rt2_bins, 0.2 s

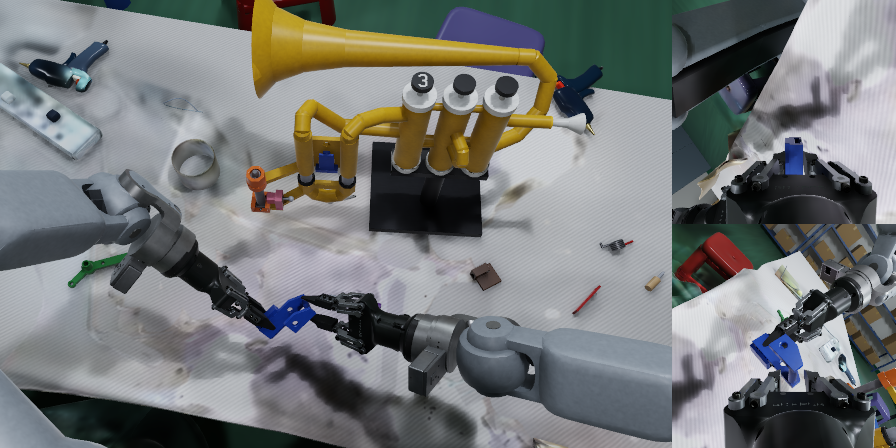R 341 156 165, 16 92 -36, 64 18 75, 27. L 312 217 130, -22 -72 -66, 63 41 -66, 21. Camera 95 58 1046, 41 9 -91, 21 -98 0

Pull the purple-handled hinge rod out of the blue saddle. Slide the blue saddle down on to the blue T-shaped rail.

0 129 130 127 127 128 128 255 128 128 128 128 128 128 255
